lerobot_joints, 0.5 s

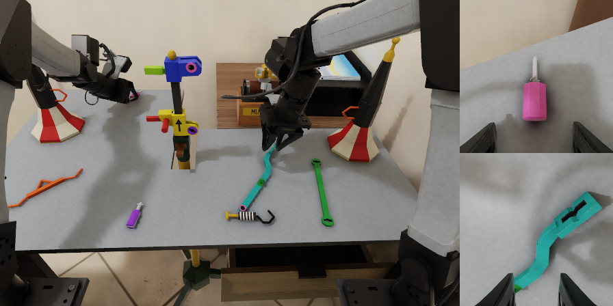R joints 24 110 78 -53 -11 11, 329 -126 57, 1 22 -97, 24 -95 -21, 33. L joints 3 136 95 -1 17 15, 607 291 24, 71 -26 -65, -34 -94 0, 54. Camera -166 -14 465, 75 -2 -66, -1 -100 3
{"right_j1.pos": 24.2, "right_j2.pos": 109.7, "right_j3.pos": 78.4, "right_j4.pos": -52.6, "right_j5.pos": -11.2, "right_j6.pos": 11.4, "right_grip.pos": 33, "left_j1.pos": 2.8, "left_j2.pos": 136.4, "left_j3.pos": 94.6, "left_j4.pos": -1.2, "left_j5.pos": 17.3, "left_j6.pos": 15.3, "left_grip.pos": 55}

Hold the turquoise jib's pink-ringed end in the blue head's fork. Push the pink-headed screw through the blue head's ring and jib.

{"right_j1.pos": 25.7, "right_j2.pos": 113.7, "right_j3.pos": 74.8, "right_j4.pos": -46.9, "right_j5.pos": -10.9, "right_j6.pos": 13.0, "right_grip.pos": 34, "left_j1.pos": 2.1, "left_j2.pos": 142.4, "left_j3.pos": 101.8, "left_j4.pos": -2.6, "left_j5.pos": 17.5, "left_j6.pos": 15.4, "left_grip.pos": 56}
